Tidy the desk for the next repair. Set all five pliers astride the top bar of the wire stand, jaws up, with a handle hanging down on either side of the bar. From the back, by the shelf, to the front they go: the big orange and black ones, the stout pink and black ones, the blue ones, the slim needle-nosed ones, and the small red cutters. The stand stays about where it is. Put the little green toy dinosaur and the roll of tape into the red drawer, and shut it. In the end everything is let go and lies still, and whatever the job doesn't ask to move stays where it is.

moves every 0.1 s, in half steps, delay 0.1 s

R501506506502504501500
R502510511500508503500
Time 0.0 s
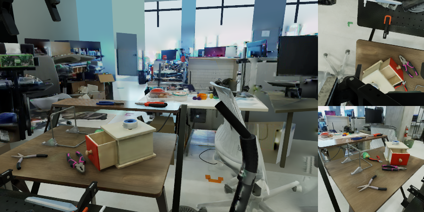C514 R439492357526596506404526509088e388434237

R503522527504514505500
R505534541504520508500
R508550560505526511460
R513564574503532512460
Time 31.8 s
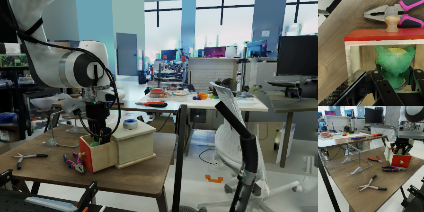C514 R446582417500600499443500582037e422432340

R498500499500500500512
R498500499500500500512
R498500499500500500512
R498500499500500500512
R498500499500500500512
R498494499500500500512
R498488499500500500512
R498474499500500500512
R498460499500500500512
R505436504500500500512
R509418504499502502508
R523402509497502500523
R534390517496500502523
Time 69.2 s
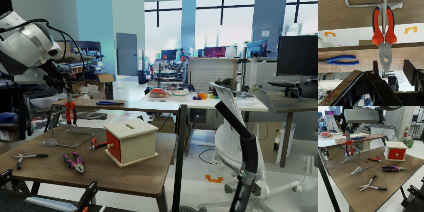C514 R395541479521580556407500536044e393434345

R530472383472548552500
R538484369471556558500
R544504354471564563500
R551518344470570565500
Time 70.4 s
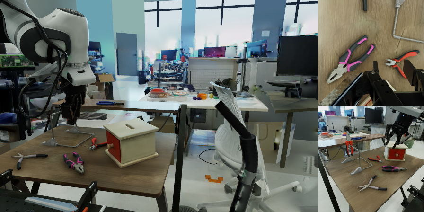C514 R425561421478593530521474594044e412421325

R529566402498574558500
R521566424501570557500
R512560449504560552500
R505556469508552547500
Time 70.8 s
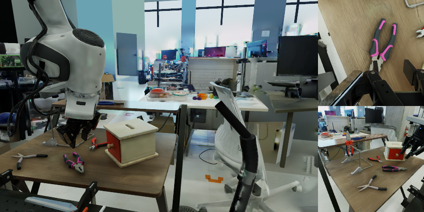C514 R433573404469586540563487577044e418422326

R497544488508540540500
R493534500510532534500
R490520510508522526500
R489510519510514520500
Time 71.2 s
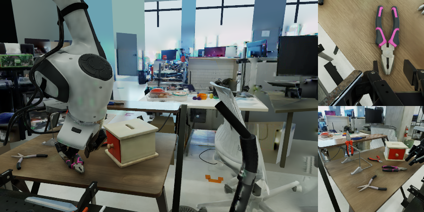C514 R434581399465581547579499561044e424425330

R488498526511506513500
R489492529511502508500
R490488530511498508500
R489488529510498507500
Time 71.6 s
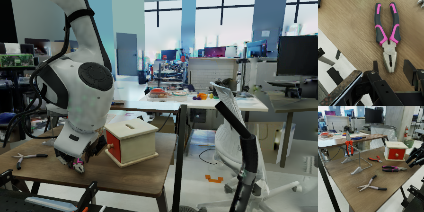C514 R434583399465580548581501558044e425427331

R490488527510498507500
R490488525510498507500
R493492520508498506500
R495494514505498504500
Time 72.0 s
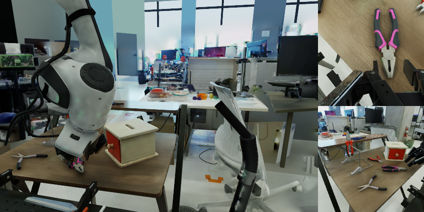C514 R433581401462578551581501559044e426427331

R497498508
R495500504
R494500501
hold
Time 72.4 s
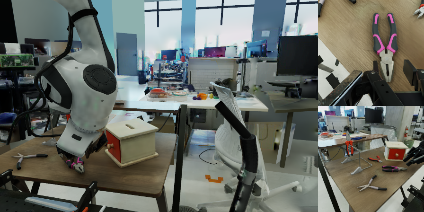C514 R433581402461577551580501559044e426427331

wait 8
R501504498
R500508500
R498516503
R495526506
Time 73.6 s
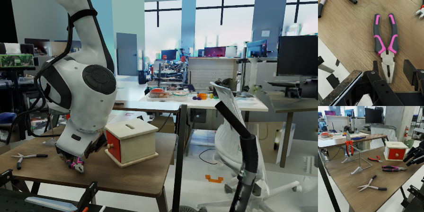C514 R433581402461577551580501559044e427427332

R493536513
R492542519
R490546520
R489548522
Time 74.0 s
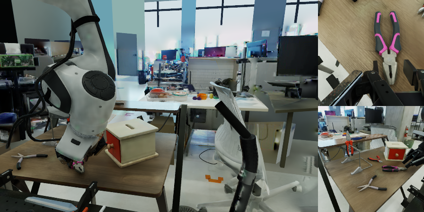C514 R431585403461576552581501559044e428430334

R492542519
R493538517
R495528514
R496520512
